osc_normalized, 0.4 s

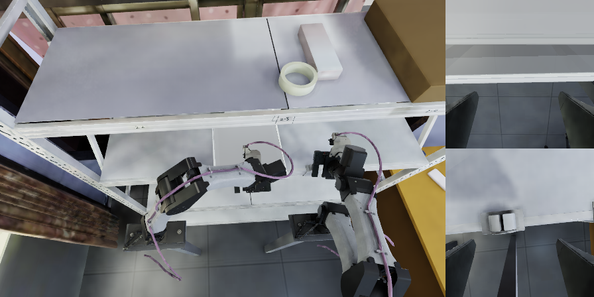R 204 -351 69, 71 -9 -70, -10 -99 3, 86. L 157 -56 12, 38 0 -93, 0 -100 0, 86. Camera -120 50 884, 47 -1 -88, -5 -100 -2

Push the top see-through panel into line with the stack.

[0.061, 0.010, -0.116, -0.007, -0.002, 0.016, -0.99, 0.106, 0.006, 0.002, 0.013, 0.006, -0.010, -1.00]
